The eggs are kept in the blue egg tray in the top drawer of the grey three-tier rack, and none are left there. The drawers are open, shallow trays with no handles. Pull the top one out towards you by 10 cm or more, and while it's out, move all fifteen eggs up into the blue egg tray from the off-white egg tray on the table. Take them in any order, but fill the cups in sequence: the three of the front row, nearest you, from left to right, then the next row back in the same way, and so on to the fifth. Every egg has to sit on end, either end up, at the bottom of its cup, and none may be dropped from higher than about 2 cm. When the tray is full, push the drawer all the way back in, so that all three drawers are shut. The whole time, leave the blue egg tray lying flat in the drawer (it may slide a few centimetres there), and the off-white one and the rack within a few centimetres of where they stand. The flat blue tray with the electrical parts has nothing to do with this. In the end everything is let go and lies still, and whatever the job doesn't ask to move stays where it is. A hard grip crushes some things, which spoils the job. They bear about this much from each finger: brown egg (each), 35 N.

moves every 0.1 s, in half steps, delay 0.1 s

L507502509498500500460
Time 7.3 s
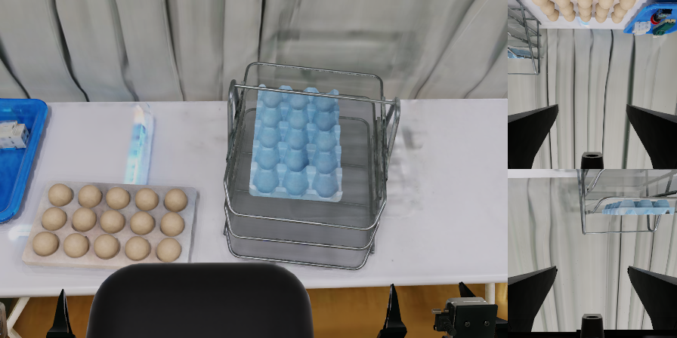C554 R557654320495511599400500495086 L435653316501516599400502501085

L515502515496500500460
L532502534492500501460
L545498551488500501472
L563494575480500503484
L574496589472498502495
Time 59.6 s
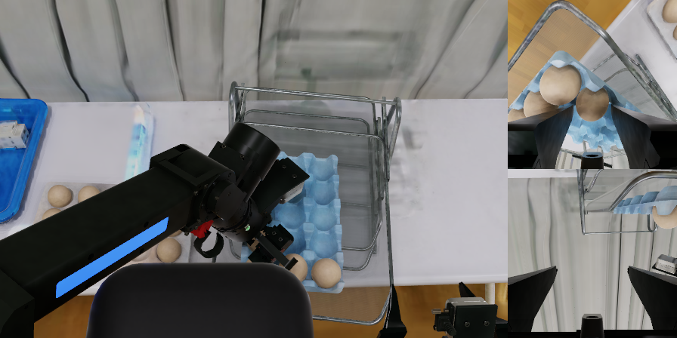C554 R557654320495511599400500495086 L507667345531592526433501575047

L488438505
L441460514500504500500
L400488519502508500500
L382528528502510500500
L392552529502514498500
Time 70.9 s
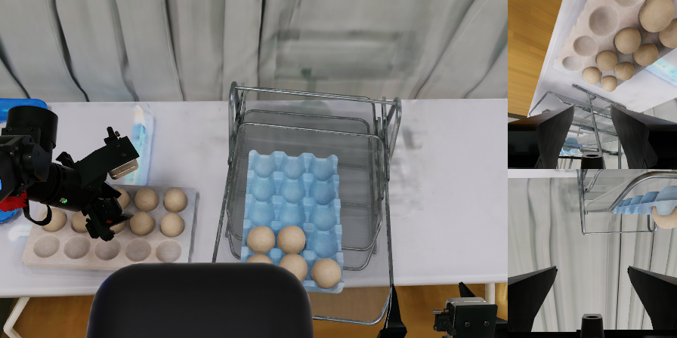C554 R557654320495511599400500495086 L447681364549582529446503584045

L385558534509496493500
L385558534507496492500
L402550527504498494500
L418544520502498494500
L451528511
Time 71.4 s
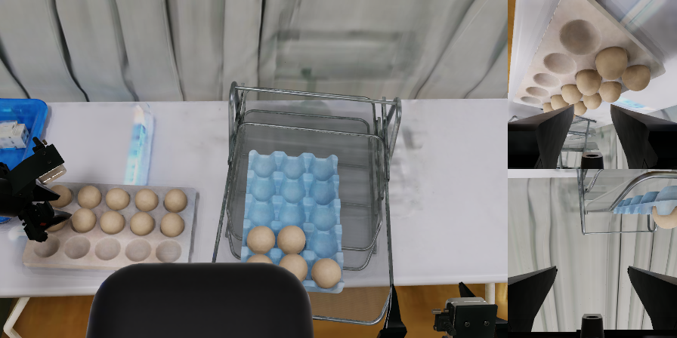C554 R557654320495511599400500495086 L420695373551578536441501581045

L472518504
L492506501
hold
L504500496
L504500494
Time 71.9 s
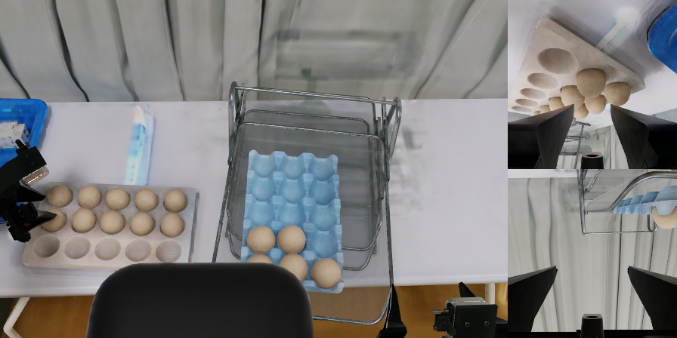C554 R557654320495511599400500495086 L416697374551578536441501581045

L504502494
L502502496
L502502496
hold
hold
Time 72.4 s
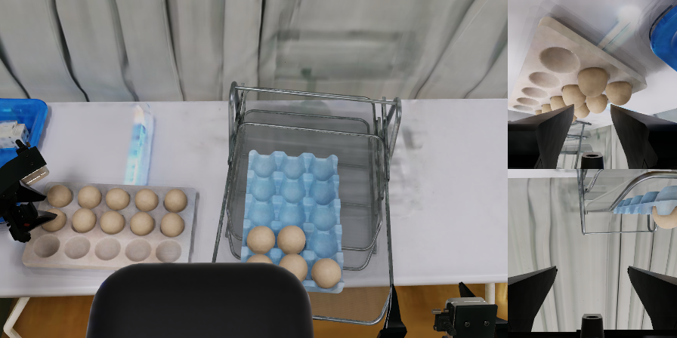C554 R557654320495511599400500495086 L416697373552577536442502581045

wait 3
L500514500502500500509
L500528500502500500509
L498538504502500500505
L498538504
L498526504
L498516504
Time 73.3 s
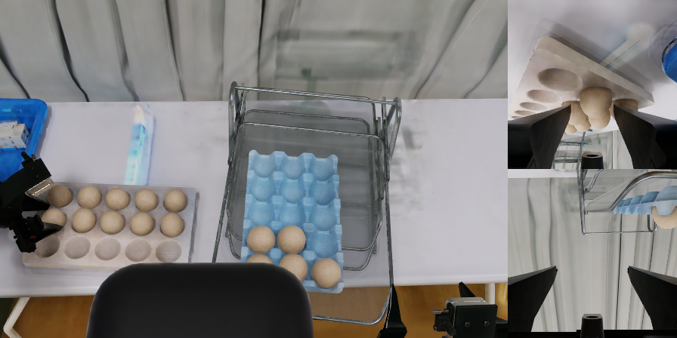C554 R557654320495511599400500495086 L416705372553577535442503581053

L498506506
L500502504
hold
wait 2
L500498502500500500494
L500498502500500500494
